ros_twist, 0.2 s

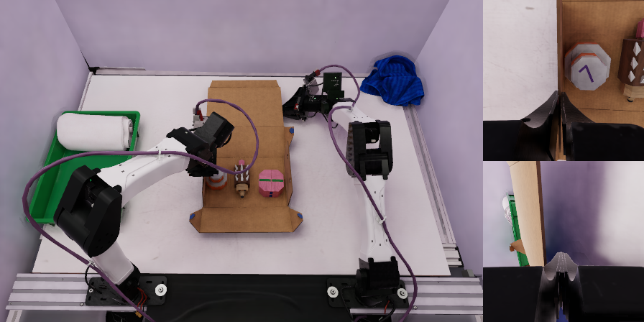R 577 -106 29, 36 86 -35, 3 -39 -92, 0. L 305 122 92, 50 6 -87, 1 -100 -7, 3. Camera -178 9 943, 52 1 -85, 1 -100 0

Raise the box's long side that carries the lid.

right_twist: {linear: {x: -0.002, y: -0.002, z: -0.002}, angular: {x: 0.00, y: 0.00, z: 0.00}}
right_gripper: {position: 0.000}
left_twist: {linear: {x: 0.000, y: 0.000, z: 0.000}, angular: {x: 0.00, y: 0.00, z: 0.00}}
left_gripper: {position: 0.000}
